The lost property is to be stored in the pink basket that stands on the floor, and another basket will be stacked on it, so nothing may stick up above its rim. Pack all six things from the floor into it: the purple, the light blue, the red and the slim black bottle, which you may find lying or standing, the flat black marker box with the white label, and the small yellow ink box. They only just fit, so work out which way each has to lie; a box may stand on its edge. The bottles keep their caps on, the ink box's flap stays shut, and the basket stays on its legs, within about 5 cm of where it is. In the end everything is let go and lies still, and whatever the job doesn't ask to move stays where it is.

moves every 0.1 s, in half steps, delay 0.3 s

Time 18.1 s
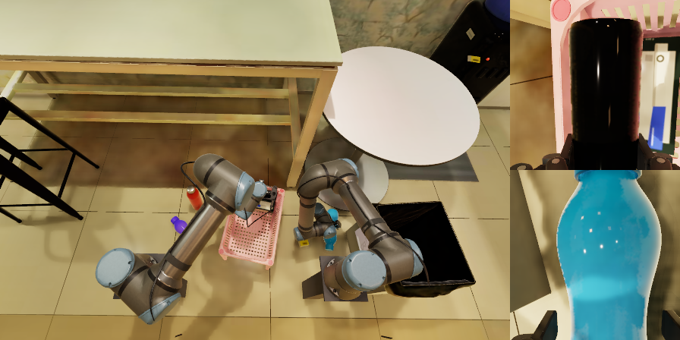C561 R632912373546588489414547520088 L515851407507594533480534408051

R500500500500500500460 L502530506
R500498500500500500460 L502524506
R502496499498500501460 L501516504500502500514
R501496502500500500460 L498508501500502500510
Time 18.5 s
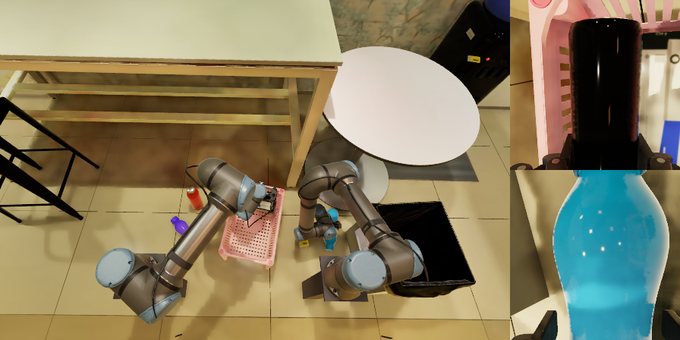C561 R634914373546588489414547521088 L516860409507594533480534408051

R499496503500500500460 L499502498500502500510
R499498503500500500460 L500500500500500500508
R498498501500500500460
hold
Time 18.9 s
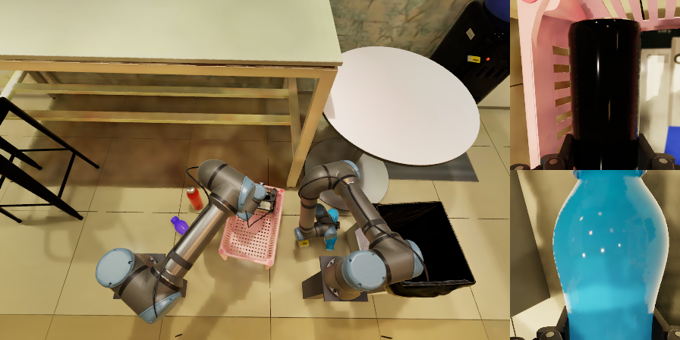C561 R634914372546588489414547520063 L516863410508594533479534408058

hold
hold
hold
hold
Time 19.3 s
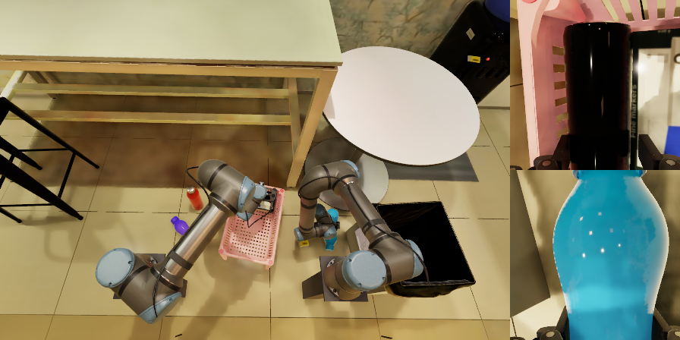C561 R634914372546588489414547520063 L516863410508594533479534408061

hold
R500488500 L499488496
R500476500 L499478492
R491446499 L498454484
R482426498 L499436481
R445406495 L487424477498500501500
R415404492 L477424474496502501500
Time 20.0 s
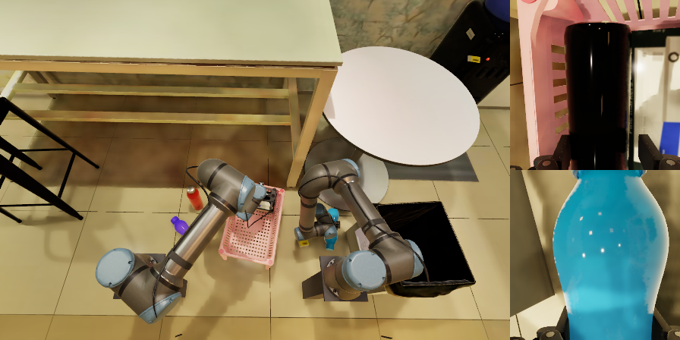C561 R634911372546588489414547520063 L515861408507594533479534408061

R386404488 L438436462484504504500
R381408486 L406446450476506505500
R376412483 L375466443460508502500
R376412483502500499490 L368480441451510500500
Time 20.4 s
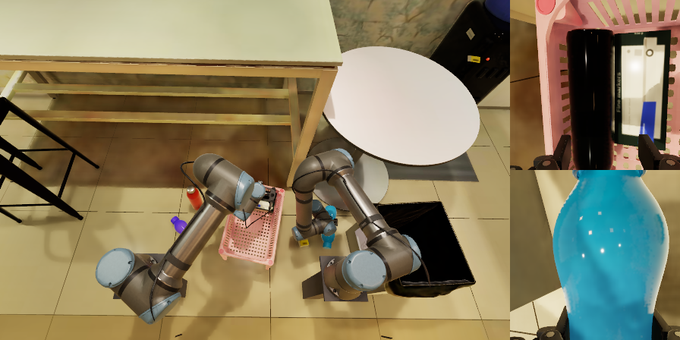C561 R620892370546588489414547520063 L511847402506595529478530407061

R376412483503500503490 L360494447444508489500
R376410483505498507490 L358500449446506482500
R383404480500498506490 L358508458453502471526
R387398479 L357512463455500466526
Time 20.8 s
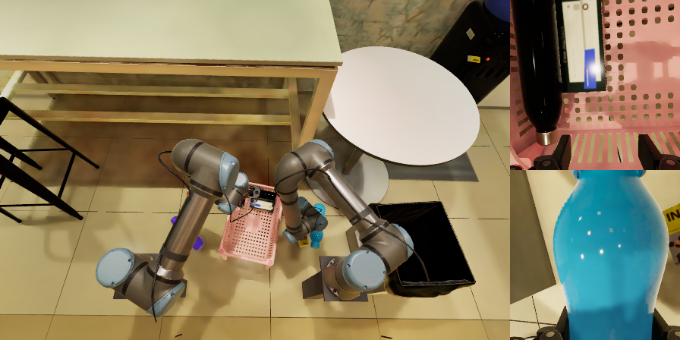C561 R597875367546588490414547521063 L486843391507600500473501404061

R390394480499500498490 L357520473462496457526
R391394479500500496490 L356526476465492453514
R383406479 L356532489476486447500
R374420478 L357534497480480443500
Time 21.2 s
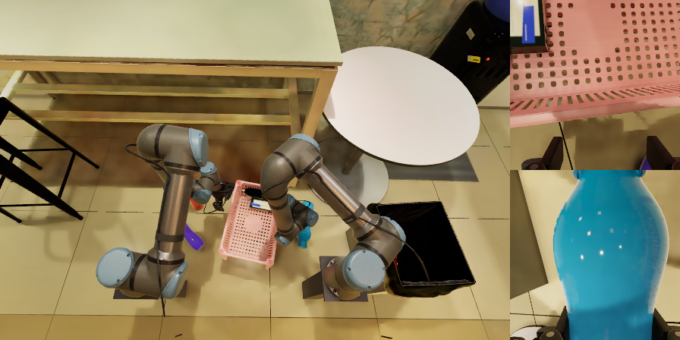C561 R578859364544589491413545520063 L463845384524593473470481406080

R361438478499500503490 L359540513490474442500
R357448480 L360542521494470440500
R353460479 L366548536504464443500
R353468479 L370552546508460443500
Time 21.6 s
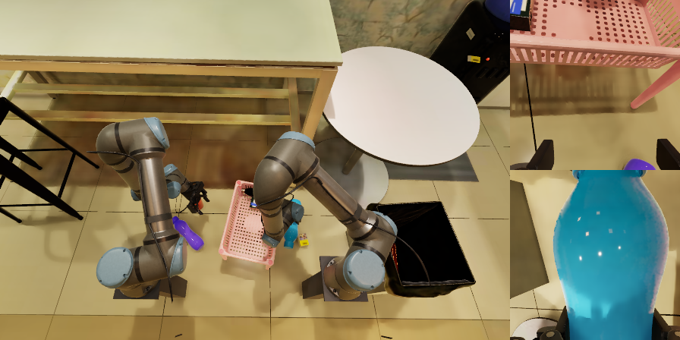C561 R556842360546588490414547520063 L436851382557574463472476407087

R370484484 L377560560516452447500
R389494485 L381564569519448450500
R430510490 L395572579521448460500
R459520492 L404578584520454469500
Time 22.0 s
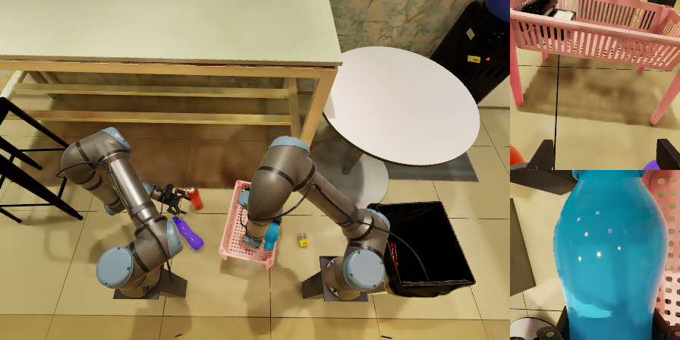C561 R530835356545589490413546520063 L412860389586547482487486402087

R488518496 L436580574514468482500
R495508498 L462578562508482488500
L495558536503494497500
L506542521
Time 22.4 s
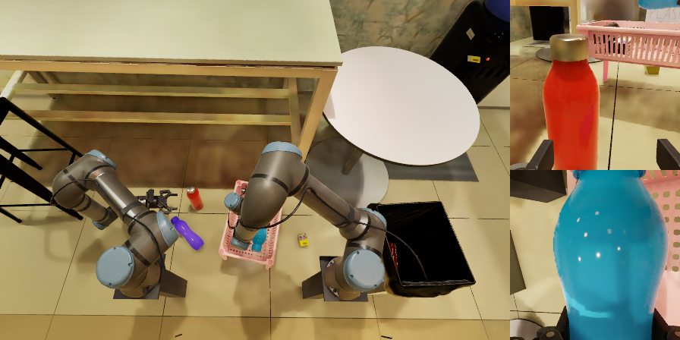C561 R517836355545589490413546520063 L393873404596524515516498401087

L510518505
L503508503
hold
hold
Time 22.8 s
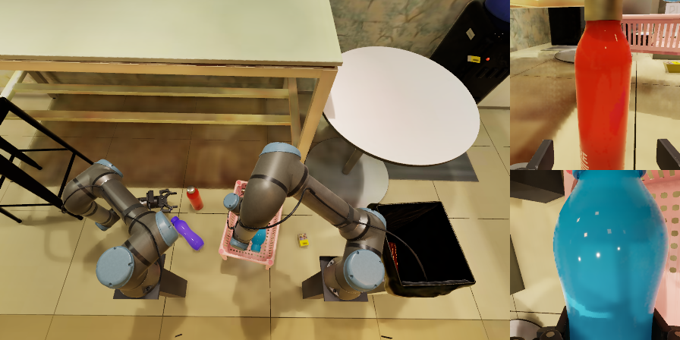C561 R517837355545589490413546520063 L390883410596521521521500402087

hold
L510502503
L519504505
L548512507
L569518508
R502512499 L585520510
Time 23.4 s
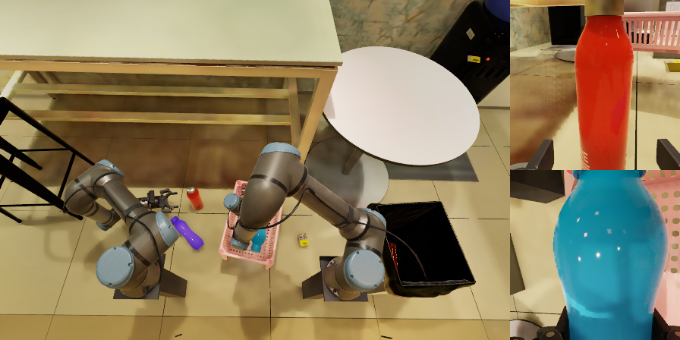C561 R517837354545589490413546520063 L392884411595521521521500402087

R506526498 L585520515
R515558499501498502490 L571516511
R521580498 L555512509
R525596497 L538508505
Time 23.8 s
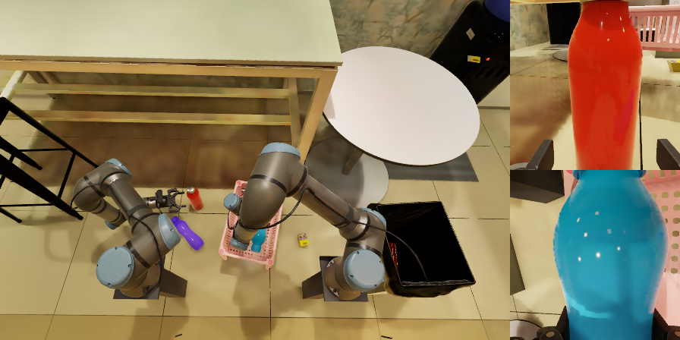C561 R517839354545589490413546520063 L406887413595521521521500402087

R524598495 L534508506
R522586496 L527508503
R518572497 L523506504
R512550498 L513504501
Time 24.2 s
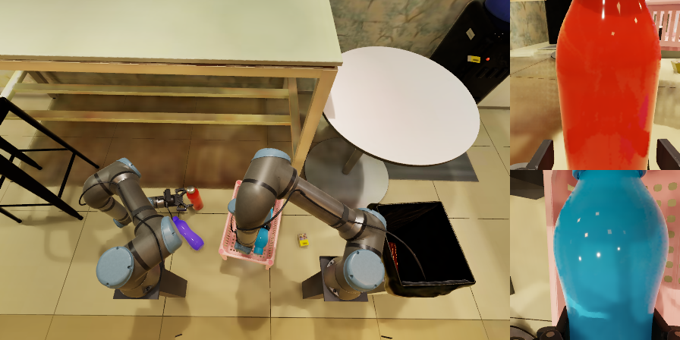C561 R521853354544589491413545519063 L413889415595521521521500402087

R510540498 L509502501
R506528500 L502502499500500500460
R506524500 L502500499499500498460
R503516501500500500514 L502498499499500498460
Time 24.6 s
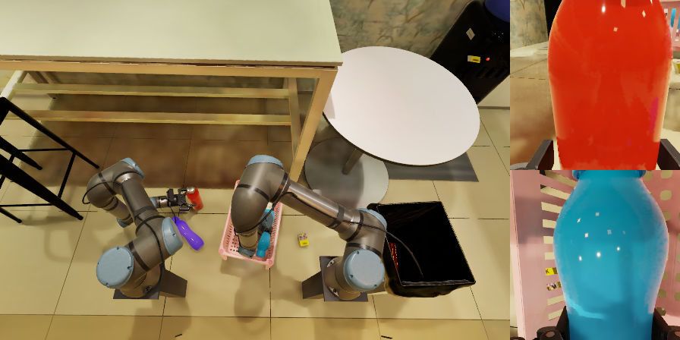C561 R524866353544589491413545519063 L417890416595521521521500402087

R503508501500500500509 L502498499500500500460
R498502501500500500509 L500498500500500500460
R500500500500500500505 L500498500500500500460
hold
